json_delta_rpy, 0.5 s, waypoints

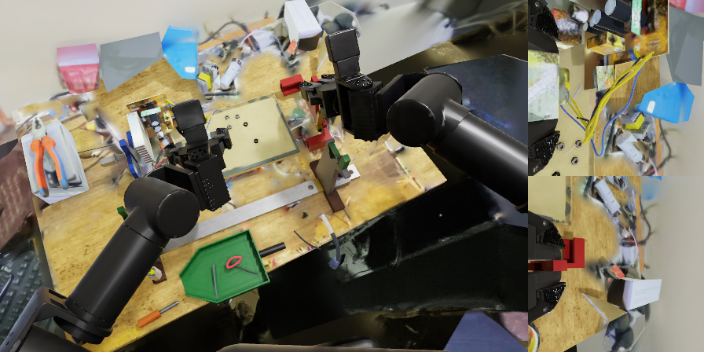R 659 -200 124, 76 8 -64, 13 -99 3, 12. L 610 85 65, 74 9 -66, 13 -99 1, 65. Camera 157 24 823, 40 -9 -91, -21 -98 0

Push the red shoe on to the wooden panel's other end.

{"right": {"position": {"x": -0.1, "y": 0.2, "z": -0.1}, "rotation": {"roll": 0.1, "pitch": 0.0, "yaw": 0.0}, "grip": 0.00}, "left": {"position": {"x": 8.4, "y": -2.1, "z": 15.4}, "rotation": {"roll": -0.5, "pitch": -1.4, "yaw": 0.2}, "grip": 0.30}}
